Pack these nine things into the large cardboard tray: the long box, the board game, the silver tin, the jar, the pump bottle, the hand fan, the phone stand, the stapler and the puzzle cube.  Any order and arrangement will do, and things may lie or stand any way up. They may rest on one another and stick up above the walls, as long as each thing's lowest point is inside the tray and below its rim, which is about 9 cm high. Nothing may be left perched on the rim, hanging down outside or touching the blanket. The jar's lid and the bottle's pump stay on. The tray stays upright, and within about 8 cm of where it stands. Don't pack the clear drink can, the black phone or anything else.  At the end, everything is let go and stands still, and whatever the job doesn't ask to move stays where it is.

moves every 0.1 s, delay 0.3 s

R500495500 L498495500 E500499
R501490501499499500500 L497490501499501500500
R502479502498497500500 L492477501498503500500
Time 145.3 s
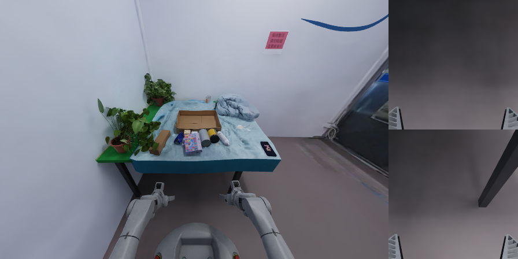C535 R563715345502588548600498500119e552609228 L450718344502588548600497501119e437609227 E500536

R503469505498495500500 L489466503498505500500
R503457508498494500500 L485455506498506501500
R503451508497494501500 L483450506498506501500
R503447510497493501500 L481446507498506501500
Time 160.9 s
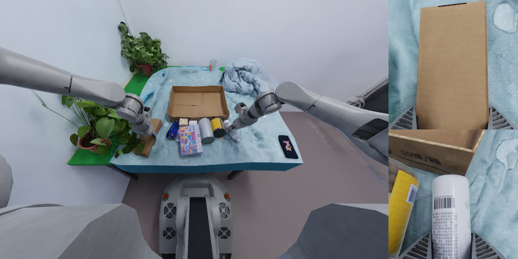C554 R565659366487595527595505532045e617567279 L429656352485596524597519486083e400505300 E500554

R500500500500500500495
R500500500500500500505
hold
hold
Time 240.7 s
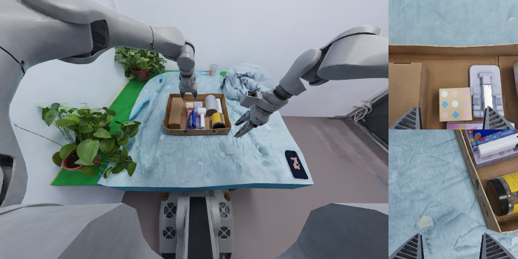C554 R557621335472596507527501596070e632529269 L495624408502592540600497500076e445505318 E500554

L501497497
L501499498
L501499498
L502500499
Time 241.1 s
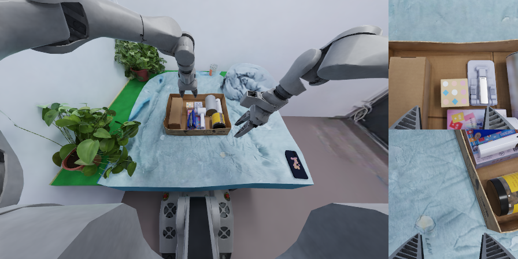C554 R557621335472596507527501596070e632529269 L495620404503592540600497501076e439501317 E500554

L502500498
hold
hold
hold
hold
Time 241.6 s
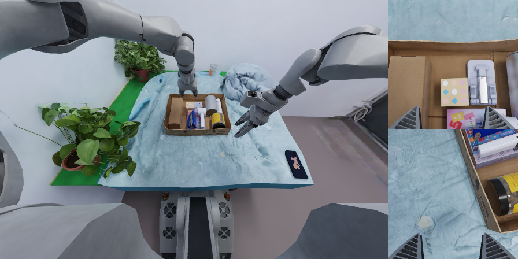C554 R557621335472596507527501596070e632529269 L495620404503592540600497501076e439501317 E500554

hold
hold
hold
hold
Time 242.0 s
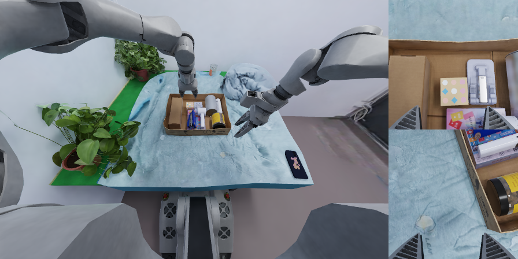C554 R557621335472596507527501596070e632529269 L495620404503592540600497501076e439501317 E500554

hold
hold
hold
hold
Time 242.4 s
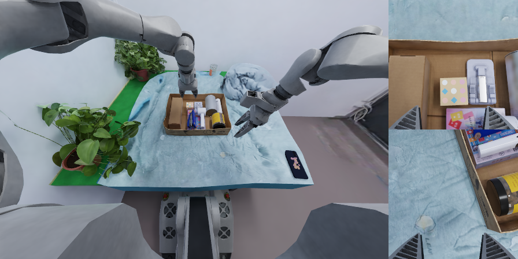C554 R557621335472596507527501596070e632529269 L495620404503592540600497501076e439501317 E500554

hold
hold
hold
hold
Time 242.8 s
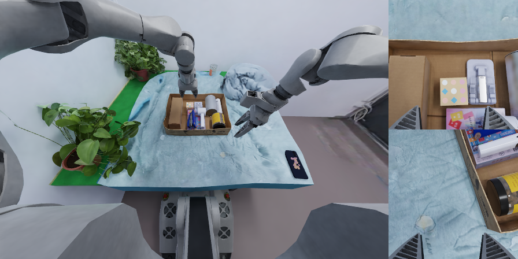C554 R557621335472596507527501596070e632529269 L495620404503592540600496501076e439501317 E500554

done
